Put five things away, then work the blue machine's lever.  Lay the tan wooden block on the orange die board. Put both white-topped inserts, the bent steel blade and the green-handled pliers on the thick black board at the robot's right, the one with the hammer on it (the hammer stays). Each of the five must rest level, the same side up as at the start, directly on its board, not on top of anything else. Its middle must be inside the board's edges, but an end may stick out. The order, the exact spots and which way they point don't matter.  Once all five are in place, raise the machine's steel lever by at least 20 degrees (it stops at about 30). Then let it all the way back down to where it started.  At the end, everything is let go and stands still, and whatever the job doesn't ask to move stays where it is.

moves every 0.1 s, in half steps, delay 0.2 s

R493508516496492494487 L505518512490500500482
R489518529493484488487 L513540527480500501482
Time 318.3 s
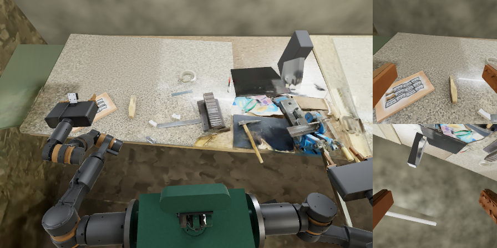C561 R629660312497536593406531484072e688682224 L401660369497534594600497504072e405703341

R479532553487472481493e525492559 L524570545466502500490
R470542573481462473500e523480561 L531592558454502500500
R466552582477454471500 L533604566448502499500
R468556586478454469500 L535608568444502501500
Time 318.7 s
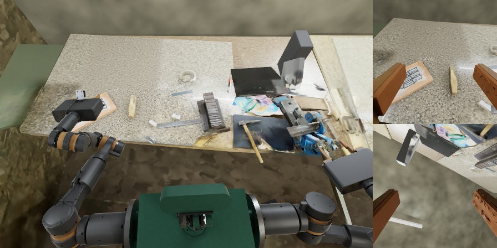C561 R625664321487542590415541468061e690679230 L404670376498551586600498504056e407706341

R468556586478454467500e480372501 L537610568444500501500
R470560587476456467500 L537610568444500499500
R474560587474456467500 L535610568444502499500
R472560587476456465500 L535606566444502499500
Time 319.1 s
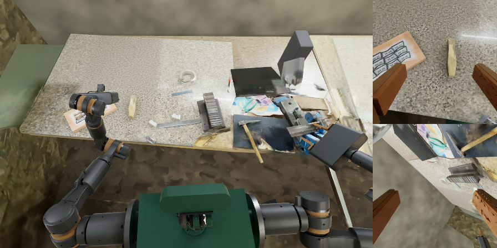C561 R617674339469559574444552435061e689661236 L412692391498581559600499504055e412710339

R470558589476456465500 L531594560450500499500
R468558586476454465500 L527584551456500502500
R468556586478454467500 L518556535470502500500
R468556584478454467500 L509534520480500501500
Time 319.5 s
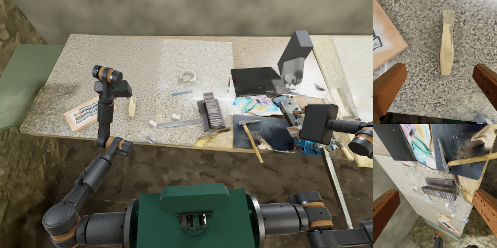C561 R610685358465578552484549414061e678629257 L419714405500597524600499503055e415705340

R470554581478452467500 L501516510490500501500
R470552577478452467500 L498504500
R470550575478454467500
R470548571478454467500 L498504500
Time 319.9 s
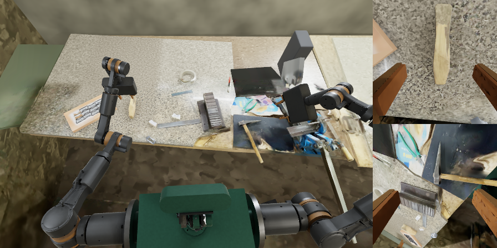C561 R604697377475594524532532411061e661618294 L422720410500599513600500502055e415698342

R471548567480452467500 L498504500
R473548565480452467500 L498504498
R468560577485470477500 L498502500
R459570594493486490500
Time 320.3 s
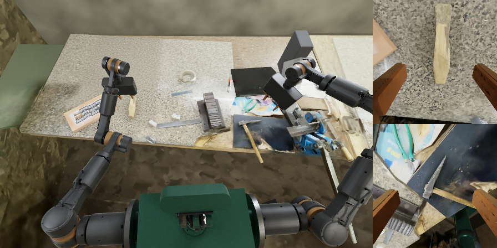C561 R599706391495600504566506425061e641622322 L422720410500599513600500502055e415698342

R465576590496494496500
R466580582
R477564559
R482544535
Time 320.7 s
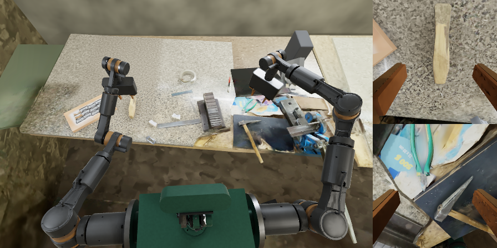C561 R593718408500600501571501429061e625633338 L422720410500599512600500502055e415698342

R491522516 Le490502501
R498510502 Le490502501
R500504498
hold
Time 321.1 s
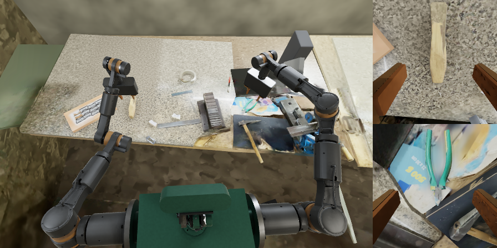C561 R591725415500600501570500429061e618641344 L423720410500599512600500501055e415698342

hold
hold
R498522496 L502528498
R496540492 L502554498502498500500
R497564486 L502584500
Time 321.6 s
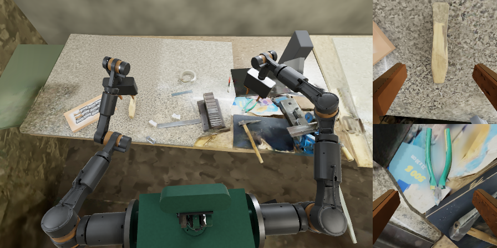C561 R590727415500600501571501430061e619642345 L423722409501599512600499501055e415701341

R497580484500498502500 L502600500500496500500
R499578486 L502582500
R502566492 L502558502
R500548496 L500538502
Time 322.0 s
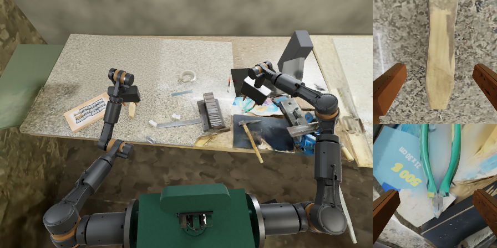C561 R589742413499600501572501430061e621646346 L423740410500599512600499504055e415711338

R500536498 L500526500
R500524500 L500512500
R502518500
R500510500
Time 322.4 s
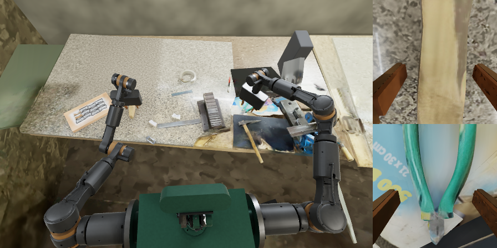C561 R589750412499600500572501430061e621650347 L423744410500599513600499504055e414715337

hold
hold
hold
R500502500
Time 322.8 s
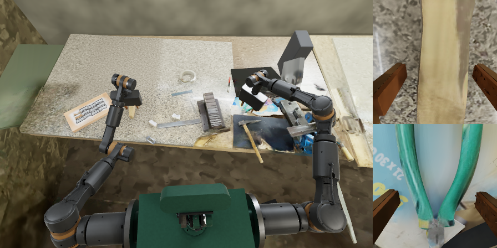C561 R589751412499600500572501430061e621651348 L423744410500599513600499504055e414715337

R500504500
R500504498
R500500500
R500500500
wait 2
R500498500500500500477 L500500500500500500468
R500496500500500500477 L500500500500500500468
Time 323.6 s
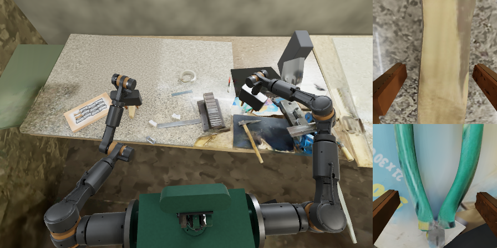C561 R589751412499600501571501430061e621651348 L423744410500599513600499504055e414715337

R500498500500500500485 L500500500500500500476
R500500500500500500493 L500500500500500500488
R500482500500500500493 L500486500500500500493
R500464500500500500494 L500472500500500500493
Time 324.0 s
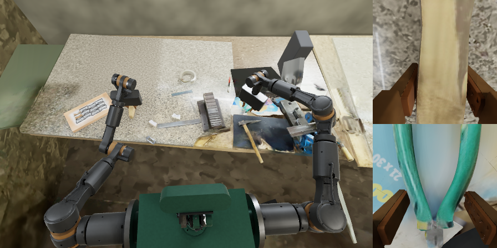C561 R590751412499600501571501430044e621650347 L423744410500599513600499504030e414715337

R500446502500500500504 L500460500500500500493
R500432502500500500490 L500452502
R498458502 L502470502
R498488502502500500504 L500490502
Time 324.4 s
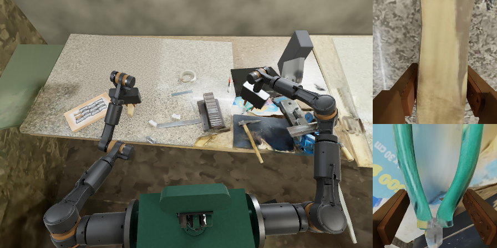C561 R590742412500600499571500430044e621647346 L422738411500599513600500504030e414712338

hold
hold
hold
hold
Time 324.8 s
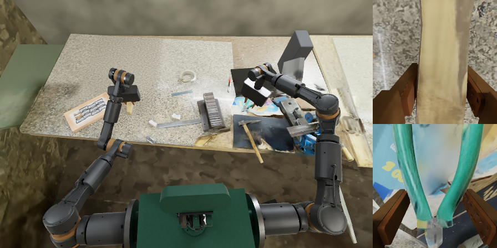C561 R590740412499600500572500430044e622645345 L422736411500599514600500504030e414710339

hold
R506482492 L480500497500500500504
R515464483 L458498494
R536466458500520500500 L424496490500498500500
R555478435500540500500 L398494489500496500500
R574488416500544500500 L382494488
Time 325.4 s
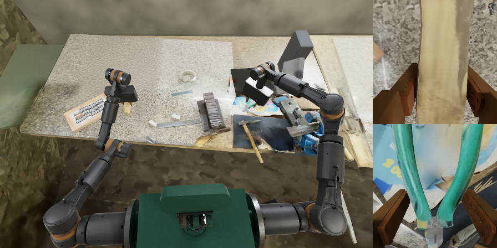C561 R592736409499600500569501428044e625641342 L417736410500599513600499504030e411711339

R581494404500544500500 L377494486500496500500
R577504408500546500500 L373494486
R568512417500544500500 L371494486500494500500
R549530440500528500500 L375494486500494500500
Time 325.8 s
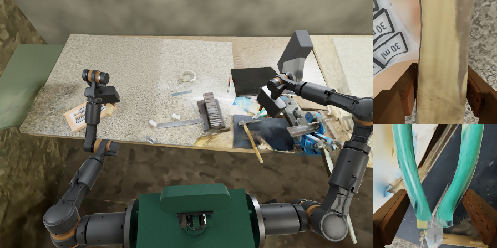C561 R606734391499600500542501409044e639630330 L392734407500599513600500506030e397711338

R532546462500514500500 L379494486
R517544479 L402502489500496500500
R506538490 L426512490
R502528496 L454522494
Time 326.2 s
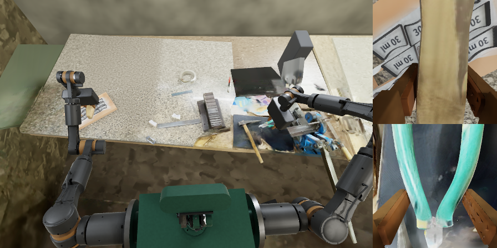C561 R615742379499600500524501403044e647627323 L364734404499599512600500510030e381710335

R502520498 L474528497
R500510500 L488526497
L496520498
R500502500500500500514 L500512498500500500514
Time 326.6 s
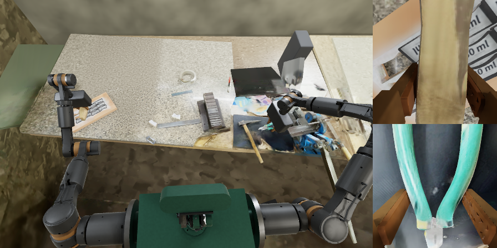C561 R616746379499600501524501403044e647629324 L358739403499599513600499510030e377711333

R500502500500500500512 L500504500500500500514
R500500500500500500507 L500500500500500500509
hold
hold
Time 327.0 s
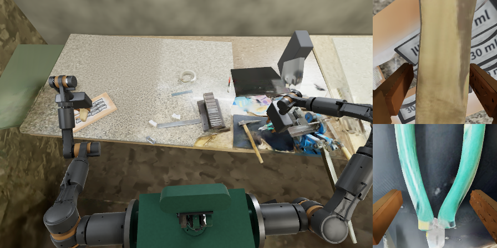C561 R616746380499600501524501403056e647629324 L358740403499599513600499510043e377712332

hold
R498476500 L500480498
R496450500 L500458496
R472422507 L500426490
R451404510 L501404484
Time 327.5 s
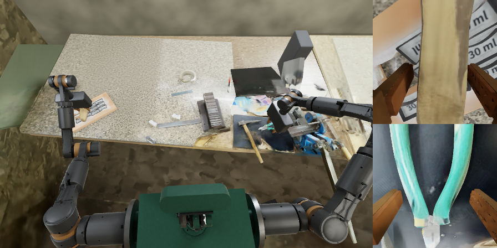C561 R615742378500600500524500403056e646627323 L358737403500599513600499510043e377710333

R415414516502510506487 L505404472
R389434520501522512487 L510414460
R377458520501526516494 L510442466
R373474520501526516500 L507464474
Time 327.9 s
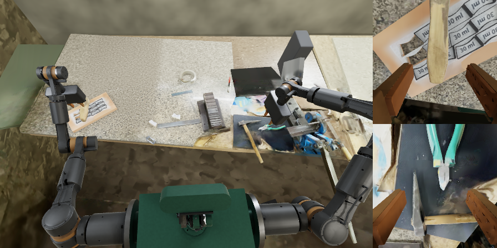C561 R599724381495600501515502401045e640621322 L359718396499599512600500509043e376702335

R369488519499524514500 L505484486
R367496519499522514500 L502496498
R367500519501522514500 Le488498495
R367500519501524512500 Le486498495
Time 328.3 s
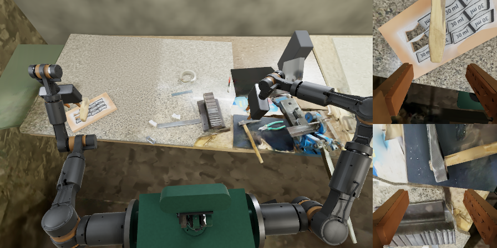C561 R572721386484599503495502400045e626620327 L360713392499599513600500510043e376700336

R369502517499524512500 L496500498
R369504517499524514500
R367504517501520512500
R367506517501516510500
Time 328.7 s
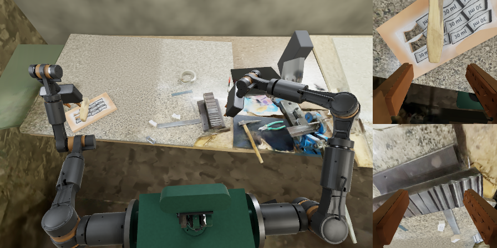C561 R547721390476597507478501402045e612622332 L360713393500599513600499510043e375700335

R367508515500508506500
R367510515
R367516515
R367520513
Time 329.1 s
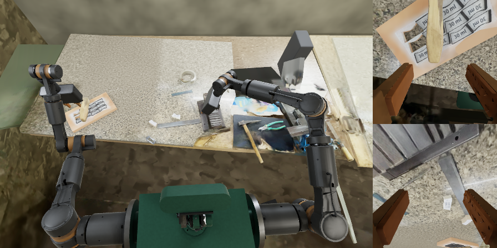C561 R516722395471595510468500405045e589630336 L361713393500599513600499509043e375700335

R389536512
R409550509 Le488498495
R446552505 Le486498495
R472546503
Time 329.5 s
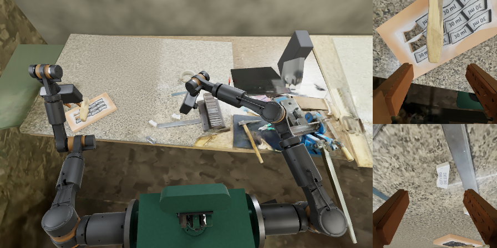C561 R493729398471595510468500405045e569643338 L361713393500599513600499509043e375700335

R488526499
R496506500
hold
hold
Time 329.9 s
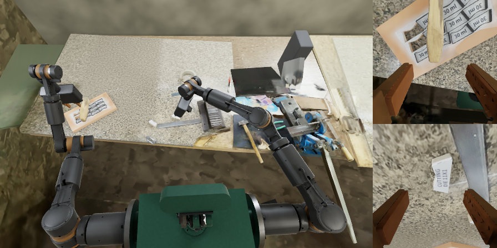C561 R489735398470595509468499405045e563650338 L360713392500599513600499510043e374700335

hold
hold
hold
R496522494500498496500
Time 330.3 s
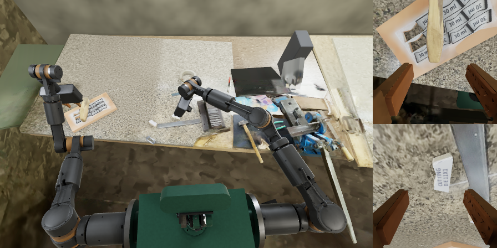C561 R489735398470595509468499405045e562651338 L361713392500599513600499509043e373700335

R493542488498496492500
R488546491498496494500
R486542497
R492530500
R496520500
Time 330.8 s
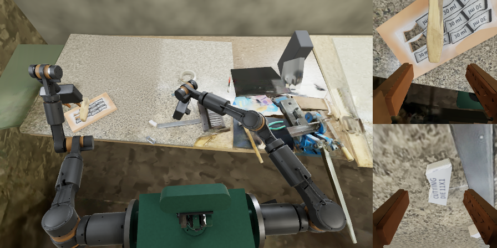C561 R488742397474596509470501405045e559655338 L361713392500599513600499509043e373700335

R498510500500500500471
R498502500500500500471
R500500500500500500479
R500500500500500500491
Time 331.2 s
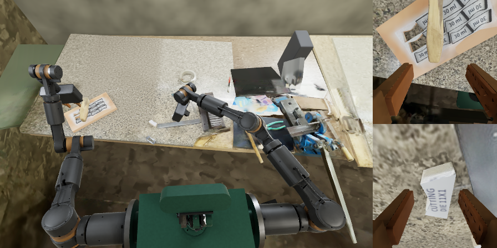C561 R487745397474596509470501405031e558658338 L361713392500599513600499509043e373700335

R500500500500500500494
R500500500500500500494
R500500500500500500494
R500478500500500500504
R500456500
R500450502
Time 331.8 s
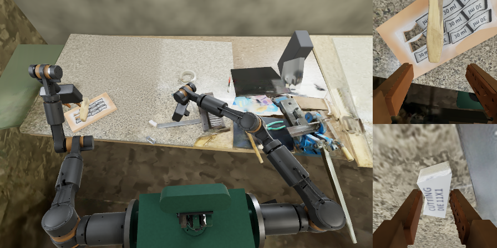C561 R487745397474596508471500404022e558657337 L361713392500599513600499509043e373700335

R498456502
R498476500
R500492500
hold
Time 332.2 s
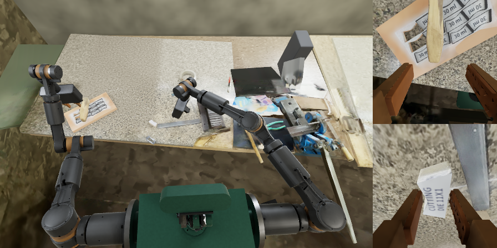C561 R487736398474596509470501404022e558654336 L361713392500599513600499509043e373700335

hold
hold
R520488491
R541474482
R577456474
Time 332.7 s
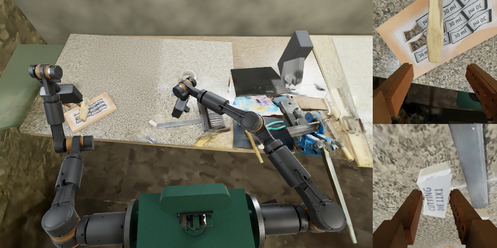C561 R487736396474596508471500404022e560652336 L361713392500599513600499509043e373700335

R600448461
R618450456500504500500
R625456450500506500500
R629468448500510500500
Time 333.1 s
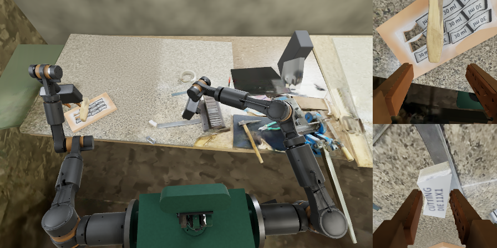C561 R506726388474596508470500404022e580632334 L361713392500599513600499509043e373700335

R629478448500512500500
R629488446500512500500
R629494446500514500500
R629500446500514500500
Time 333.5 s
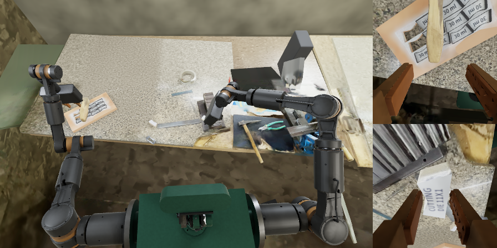C561 R530722378474596510464500407022e600617327 L361713392500599513600499509043e373700335

R627504446500514500500
R615526450500514500500
R600546457500514500500
R574570466500508500500
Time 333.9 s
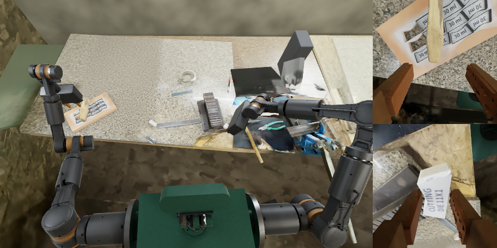C561 R556723366475596513455500411022e617608316 L361713392500599513600499509043e373700335

R549586478
R527574485
R512554493
R502534498
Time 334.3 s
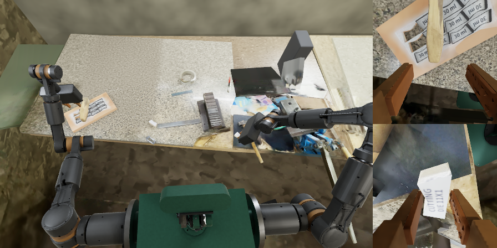C561 R570739360475596515450500413022e621609315 L361713392500599513600499509043e373700335

R502524498
R502512498500500500515
R502504500500500500515
R500502500498500500509
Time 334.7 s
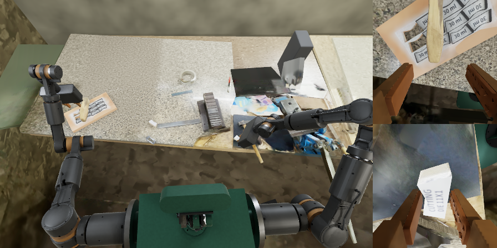C561 R570744360475596515451501413025e619611319 L361713392500599513600499509043e373700335

hold
hold
hold
hold
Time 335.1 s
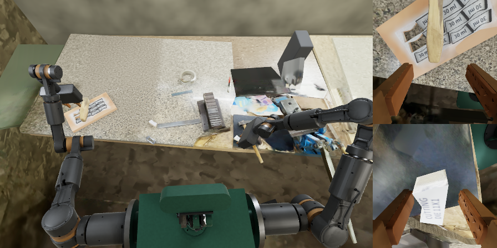C561 R570745360475596514451500413037e620611318 L361713392500599513600499509043e373700335

R504474498
R508450494
R486422499
R466406502
R423418516506504504506
R391440523508506508506
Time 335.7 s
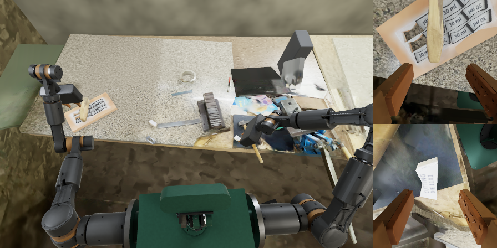C561 R568730359476596513451499413037e621607313 L361713392500599513600499509043e373700335

R375464524508506508500
R368480527508506508500
R366494527506504508500
R368500527506506508500
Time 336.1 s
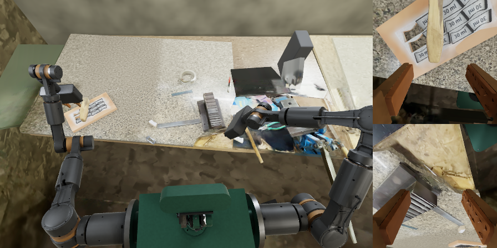C561 R547721364471594519446501416042e611604310 L361713392500599513600499509043e373700335

R368504527506506506500
R366504527506506506500
R365506525504504508500
R367506523504504506500
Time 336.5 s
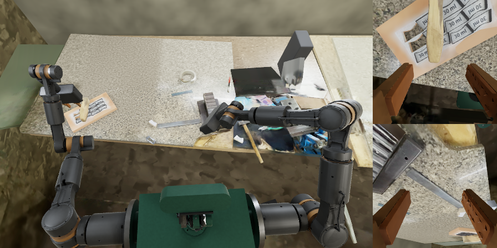C561 R516721371466591526441501419042e587609315 L361713392500599513600499509043e373700335

R367510521
R365514519
R365518517
R365522515
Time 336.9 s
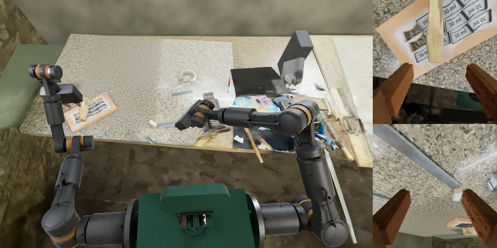C561 R488722377465589528439501421042e567620318 L361713392500599513600499509043e373700335

R383538516
R403552517
R439552513
R466546508
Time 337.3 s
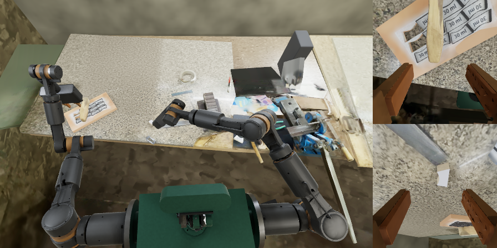C561 R466727381464589528439501420042e552635321 L361713392500599513600499509043e373700335

R488528501
R496508500
hold
hold
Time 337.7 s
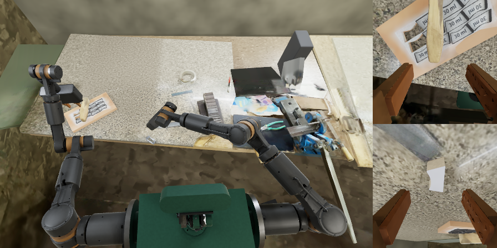C561 R459735383464589528439500420043e545648323 L361713392500599513600499509043e373700335

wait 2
R490522505500496502500
R477546511
R478552509
R480546507
R486532507
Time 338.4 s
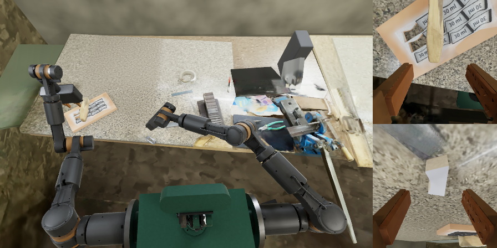C561 R456742385463589527441500419043e543653324 L361713392500599513600499509043e373700335

R490524503
R496512502500498500468
R500504500500498500467
R500500500500500500476
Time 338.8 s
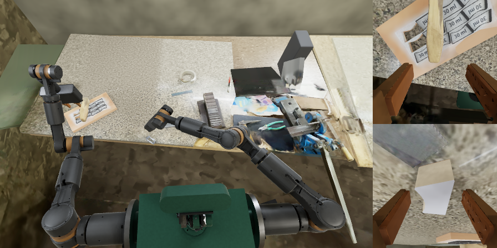C561 R454746386463589527441500419038e540660324 L361713392500599513600499509043e373700335

R500500500500500500487
R500500500500500500494
R500500500500500500495
R500500500500500500495
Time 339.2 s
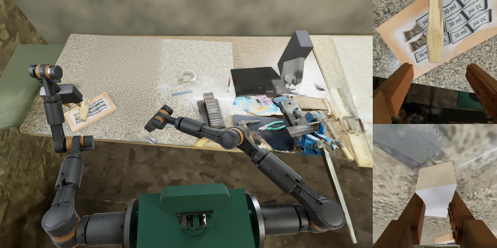C561 R454747386463589527442501419016e540661324 L361713392500599513600499509043e373700335

R500478500500500500505
R500454500
R498450500
R500456500
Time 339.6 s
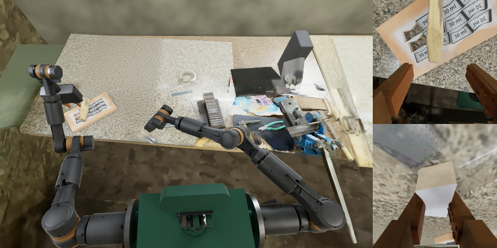C561 R454743385463589527442501419016e540659323 L361713392500599513600499509043e373700335

R500476502
R500492502
hold
hold
